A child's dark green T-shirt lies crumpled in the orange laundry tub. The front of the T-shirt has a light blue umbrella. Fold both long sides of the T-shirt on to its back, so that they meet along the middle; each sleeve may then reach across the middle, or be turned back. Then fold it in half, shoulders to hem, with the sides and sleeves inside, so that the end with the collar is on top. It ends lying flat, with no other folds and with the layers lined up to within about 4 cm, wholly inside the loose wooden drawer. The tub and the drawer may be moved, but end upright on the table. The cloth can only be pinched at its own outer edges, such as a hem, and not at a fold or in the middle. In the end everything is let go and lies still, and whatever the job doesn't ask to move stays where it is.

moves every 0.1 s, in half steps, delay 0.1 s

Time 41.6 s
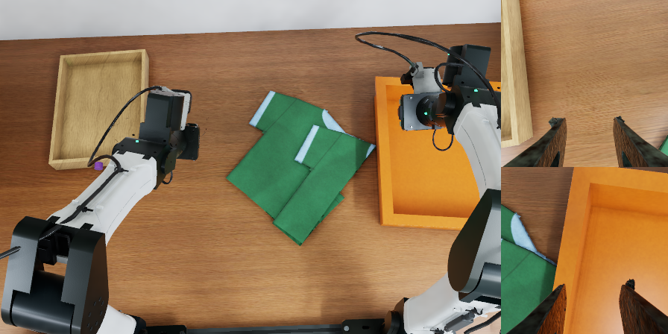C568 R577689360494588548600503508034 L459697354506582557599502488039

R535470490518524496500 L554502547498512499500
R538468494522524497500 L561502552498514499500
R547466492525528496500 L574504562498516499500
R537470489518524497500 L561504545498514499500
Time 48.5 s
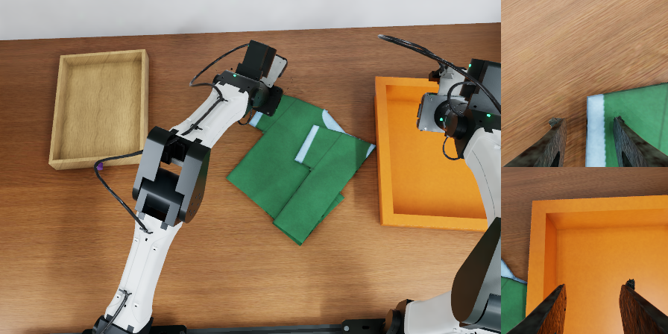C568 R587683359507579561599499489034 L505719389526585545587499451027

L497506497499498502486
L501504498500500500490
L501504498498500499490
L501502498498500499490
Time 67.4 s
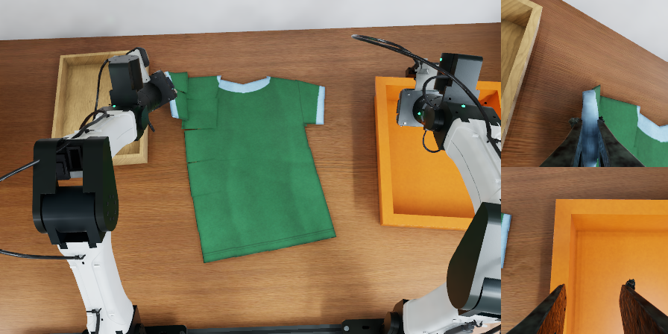C568 R577687364504581559600499495034 L445708391523562575586451515011

R444530553496504501500
R443532553496504501500
R445532551496504501500
R442536548493504502500
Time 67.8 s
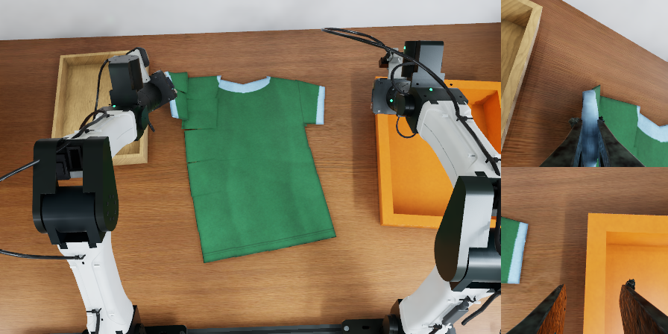C568 R566691372503582557600498497034 L445708391523562575586451515011

R441536550493504502500
R442536548493504502500
R440538548494504500500
R441540546494504500500
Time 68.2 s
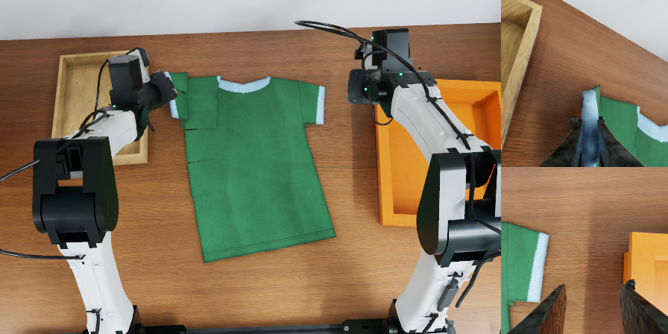C568 R556695380502584555600499499034 L445708391523562575586451515011

R443538544494504500500
R463532530494504500500
R470528526496504501500
R475526525496504501500
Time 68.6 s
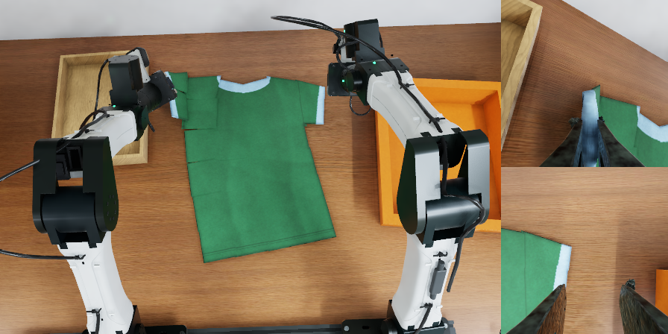C568 R547699386501585553600499500034 L445708391523562575586451515011

R472526527
R472530520
R476528515
R481526513496504499500
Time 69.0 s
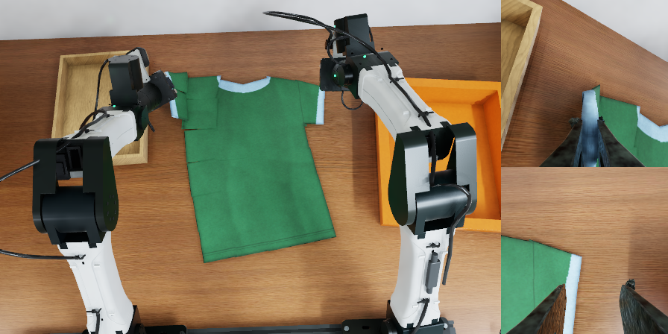C568 R544700389500585552600499501034 L445708391523562575586451515011

R483524513496504499500
R483526513496504499500
R483526513
R484526510496504501500
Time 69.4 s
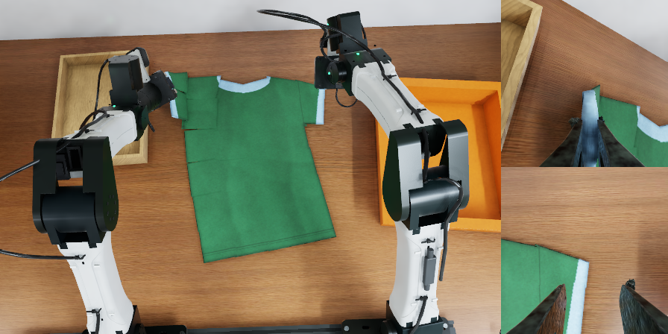C568 R541701391501585552600499501034 L445708391523562575586451515011

R489524507
R492522504
R495520503
R495520503
